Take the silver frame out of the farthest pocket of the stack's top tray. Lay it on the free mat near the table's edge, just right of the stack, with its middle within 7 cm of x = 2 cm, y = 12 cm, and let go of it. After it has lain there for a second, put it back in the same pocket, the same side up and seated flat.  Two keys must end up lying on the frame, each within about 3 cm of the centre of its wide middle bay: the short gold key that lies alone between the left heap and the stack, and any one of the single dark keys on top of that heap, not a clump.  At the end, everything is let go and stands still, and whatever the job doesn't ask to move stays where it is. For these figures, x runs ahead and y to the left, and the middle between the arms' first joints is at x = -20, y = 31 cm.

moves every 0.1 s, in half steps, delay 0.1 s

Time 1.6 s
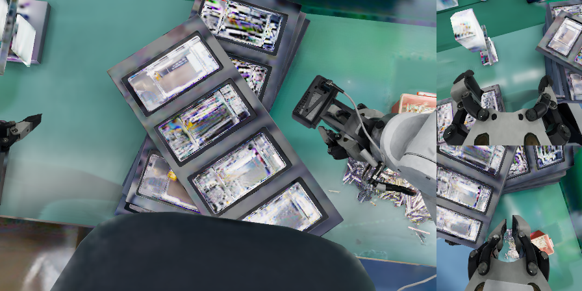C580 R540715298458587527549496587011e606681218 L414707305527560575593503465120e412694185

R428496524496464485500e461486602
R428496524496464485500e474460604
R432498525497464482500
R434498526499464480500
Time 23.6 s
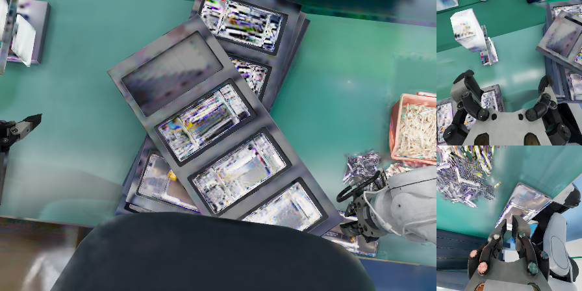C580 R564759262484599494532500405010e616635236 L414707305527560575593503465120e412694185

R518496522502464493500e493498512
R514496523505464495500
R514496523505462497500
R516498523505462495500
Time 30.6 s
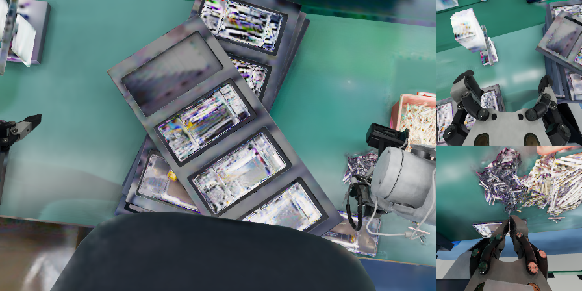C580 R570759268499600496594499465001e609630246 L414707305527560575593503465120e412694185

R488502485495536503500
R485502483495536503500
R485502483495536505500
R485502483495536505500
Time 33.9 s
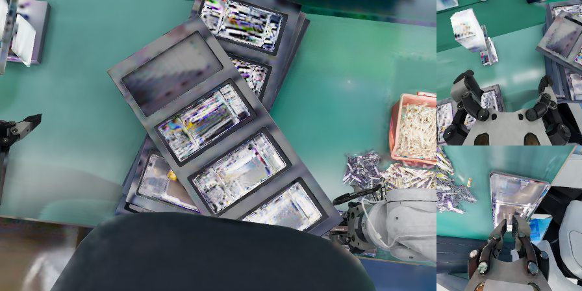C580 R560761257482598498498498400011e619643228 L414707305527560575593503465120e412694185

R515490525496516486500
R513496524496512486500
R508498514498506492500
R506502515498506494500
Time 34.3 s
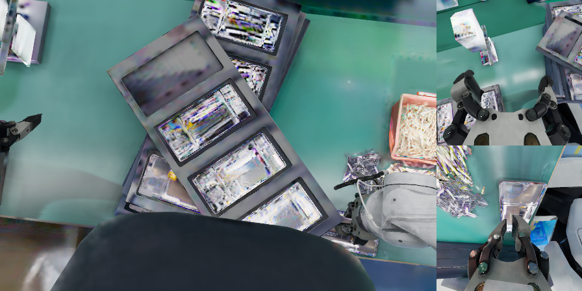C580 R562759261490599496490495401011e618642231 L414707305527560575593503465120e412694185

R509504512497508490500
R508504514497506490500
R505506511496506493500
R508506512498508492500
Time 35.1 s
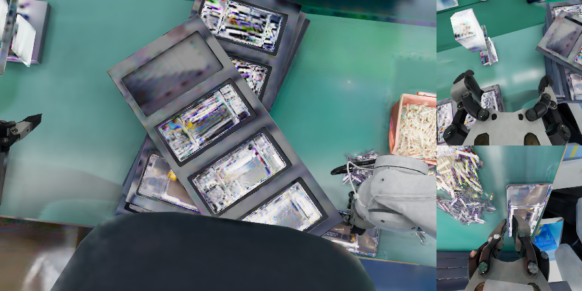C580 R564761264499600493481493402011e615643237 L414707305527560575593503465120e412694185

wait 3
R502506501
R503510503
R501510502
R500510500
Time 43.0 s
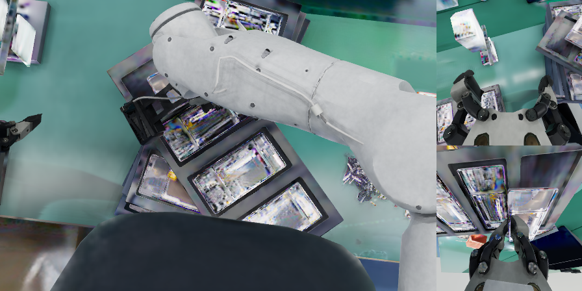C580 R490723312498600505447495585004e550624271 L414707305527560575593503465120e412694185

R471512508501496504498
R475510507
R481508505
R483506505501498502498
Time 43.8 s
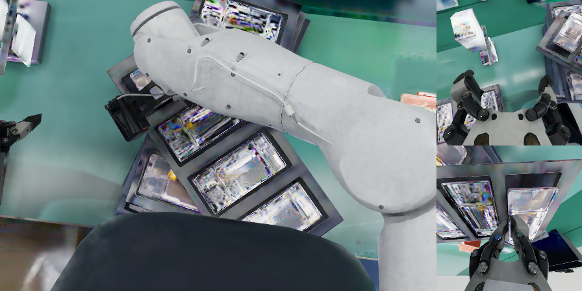C580 R483726315496600506445493583004e544629271 L414707305527560575593503465120e412694185

R488502501
R494502500
hold
hold
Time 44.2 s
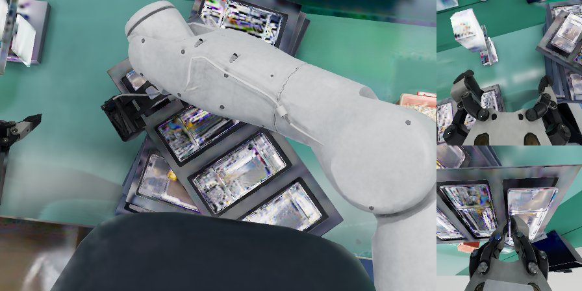C580 R482726315496600506444493583004e543630271 L414707305527560575593503465120e412694185

hold
R496504501
R498510501
R498512499
R498512499
R498512499
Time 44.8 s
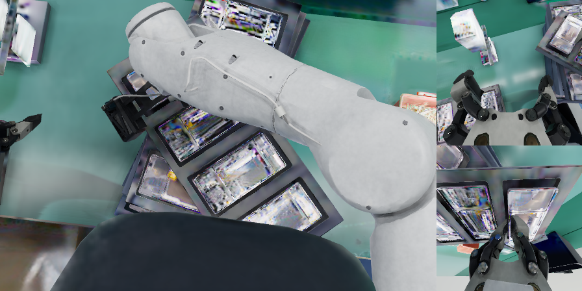C580 R482728315496600506444493583004e543631271 L414707305527560575593503465120e412694185

R500508500
R498508501
R498510501
R498508499
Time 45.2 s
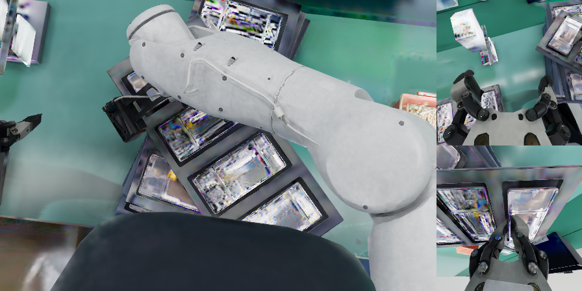C580 R482730315496600506444493583004e542632271 L414707305527560575593503465120e412694185

R498506499
R498506501
R500506500
R500504500
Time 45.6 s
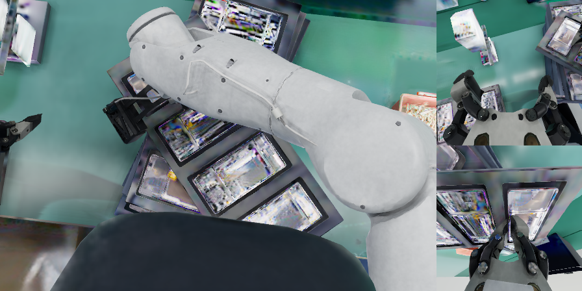C580 R482731315496600506444493583004e542633271 L414707305527560575593503465120e412694185

R500500500
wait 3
R500500500500500500514
R500500500500500500506
R500498500
R501496498
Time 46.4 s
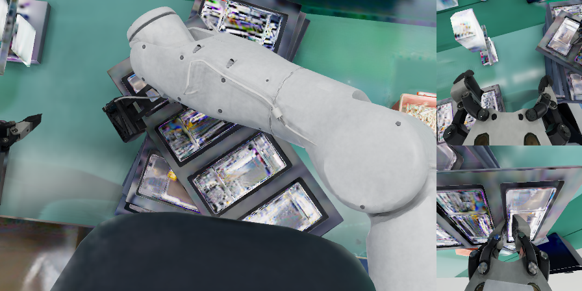C580 R482731315496600506444493583008e542633271 L414707305527560575593503465120e412694185

R499482498
R500470500
R506450498500504500500
R514438496500508500500
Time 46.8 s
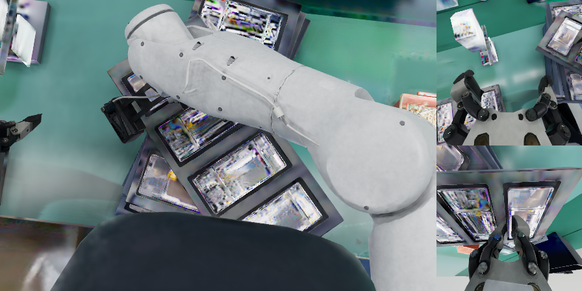C580 R482726314496600505445494583008e544629270 L414707305527560575593503465120e412694185

R528434490502514501523
R545438482502520499523
R541458483502516499534
R526476489502510499522
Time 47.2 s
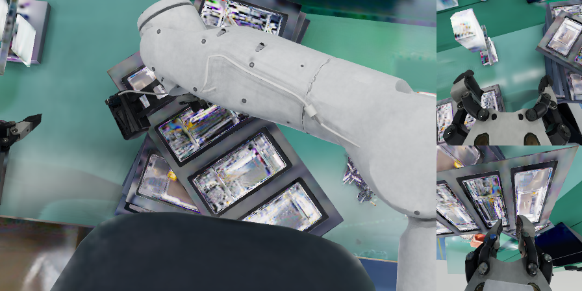C580 R489715311497600506456493589038e551619270 L414707305527560575593503465120e412694185

R518486489500508500512
R515488494
R514492496500504500500
R512492497
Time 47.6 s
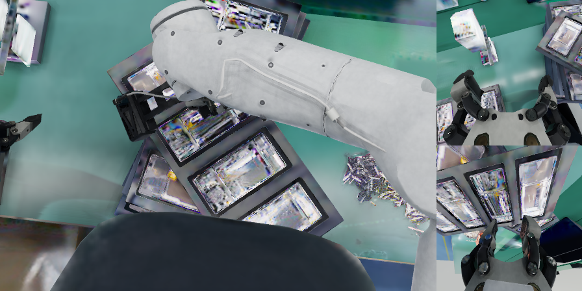C580 R492713309497600506459493591049e555616269 L414707305527560575593503465120e412694185

R512492497500504500500
R510492497500506500500
R509494495
R506496498
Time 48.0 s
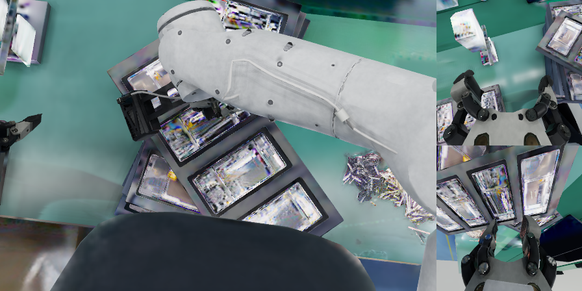C580 R494712308497600506462493592049e556615269 L414707305527560575593503465120e412694185

R504498501
hold
hold
hold
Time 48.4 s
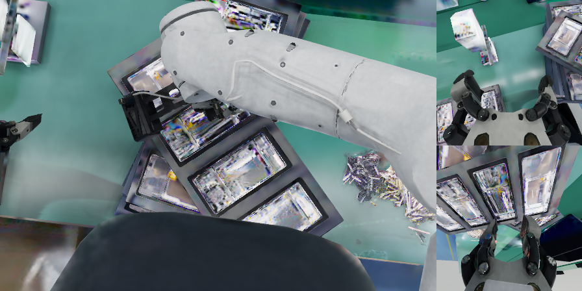C580 R494712308497600506462494592049e557614268 L414707305527560575593503465120e412694185

hold
hold
hold
hold
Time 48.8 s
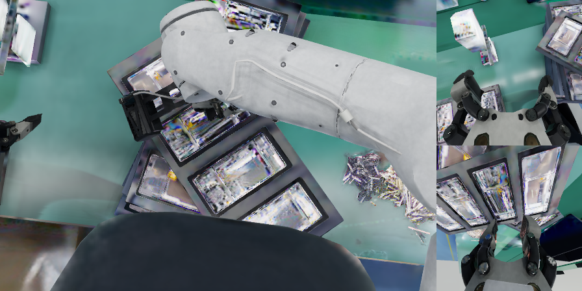C580 R494712308497600506462493592049e557614268 L414707305527560575593503465120e412694185

hold
hold
hold
hold
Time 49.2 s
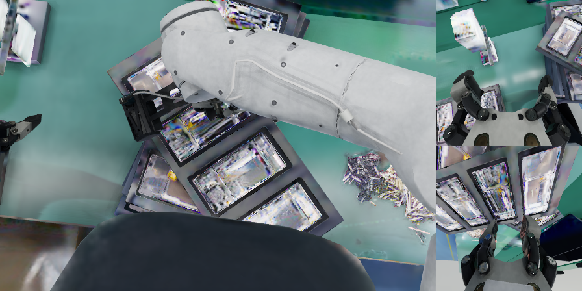C580 R494712308497600506462493592049e557614268 L414707305527560575593503465120e412694185

hold
hold
hold
hold
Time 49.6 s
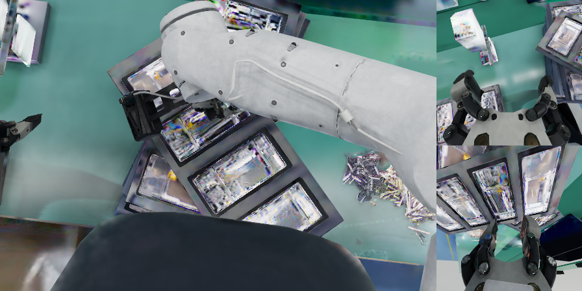C580 R494712308497600506462493592049e557614268 L414707305527560575593503465120e412694185

done
